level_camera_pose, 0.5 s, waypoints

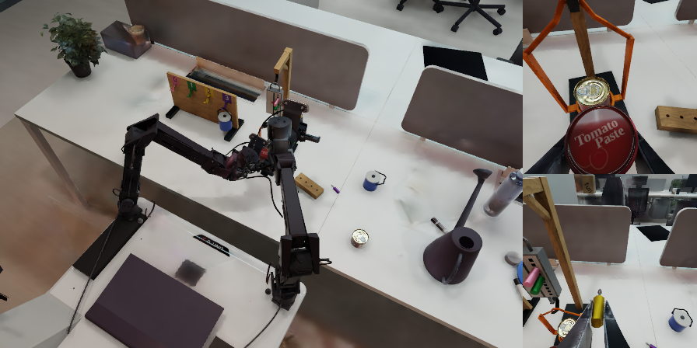R 112 836 839, 38 25 89, 92 0 -39, 10. L 11 1062 884, 53 44 72, 80 2 -60, 52. Camera 1189, 0 80 60, 100 0 0
R528709460538525589592500461010 L503765471553544572580502440052

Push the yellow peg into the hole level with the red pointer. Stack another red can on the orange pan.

R527700460539509592592500461000 L503765471553544572580502440010
